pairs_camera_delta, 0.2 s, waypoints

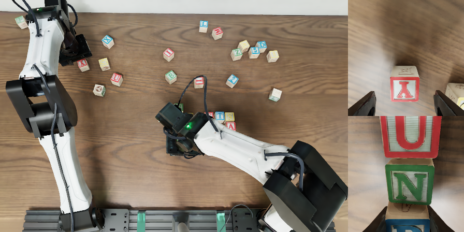R 16 102 767, -16 31 94, 99 6 15, 30. L -327 -196 836, -6 18 98, 91 -38 13, 53. Camera 787, 2 -32 -95

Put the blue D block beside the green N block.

R: position x=+1 y=+3 z=+7 rotation rx=-1.0 ry=+0.9 rz=-0.3 grip=-16 | L: position x=+2 y=+7 z=+14 rotation rx=-0.4 ry=+0.6 rz=+0.3 grip=+1
